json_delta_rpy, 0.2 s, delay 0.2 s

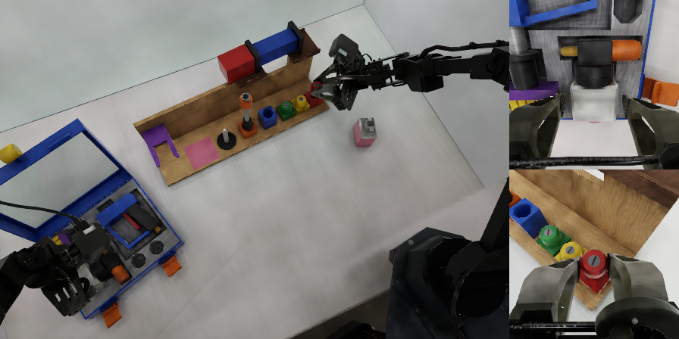R 490 -359 71, 59 46 -67, 60 -80 -2, 27. L 361 307 63, 0 0 -100, -99 -16 0, 67. Camera 153 15 763, 31 -17 -94, -51 -86 -1

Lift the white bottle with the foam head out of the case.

{"right": {"position": {"x": 0.0, "y": 0.0, "z": -2.5}, "grip": 0.00}, "left": {"position": {"x": 0.7, "y": -0.1, "z": -5.9}, "grip": 1.00}}
